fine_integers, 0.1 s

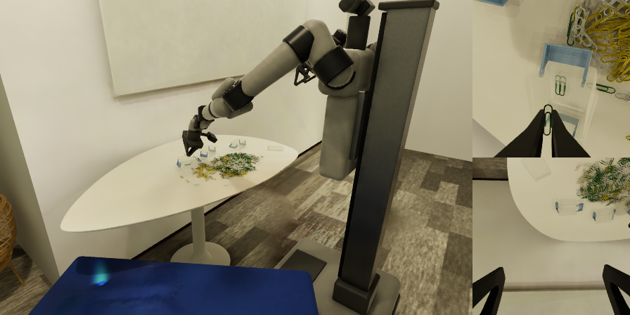R 275 -243 360, 57 1 -82, -3 100 -1, 90. L 602 145 61, 38 0 -93, -84 42 -34, 7. Camera -319 979 540, 57 -73 -38, -79 -62 0
27450,-24336,36010,-431,25398,-19,8969,60199,14519,6139,-15064,23571,-2906,693

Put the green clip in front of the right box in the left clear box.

27450,-24336,36010,-431,25398,-19,8969,60231,14273,5133,-14967,23648,-3050,680
